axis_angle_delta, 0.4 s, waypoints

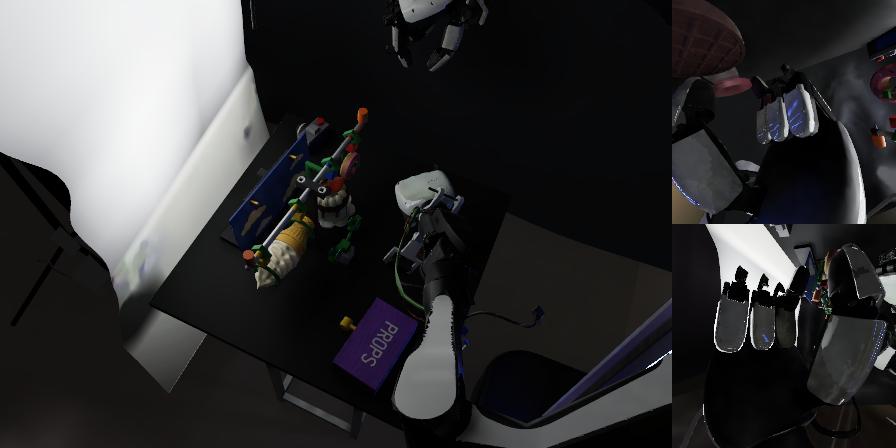R 428 -289 200, -12 56 -82, -98 -22 -1, 25, tips 36 96 70, 38 46 75, 22 74 7, 37 72 -7, 50 71 -23. L 295 -116 20, -47 -46 -75, 70 -71 0, 42, tips 24 -104 79, 24 -36 81, 19 -76 9, 34 -74 0, 49 -77 -18. Camera 273 443 832, 21 -50 -84, -92 -40 0

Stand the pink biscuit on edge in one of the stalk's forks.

right position: 0.0 0.0 0.0; gripper: 3.0; thumb: 0.0 0.0 0.0; index: 0.0 0.0 0.0
left position: 0.1 0.3 3.2; rotation: 0.11 -0.96 -0.26 3.0; gripper: 0.0; little: 0.0 0.0 0.0
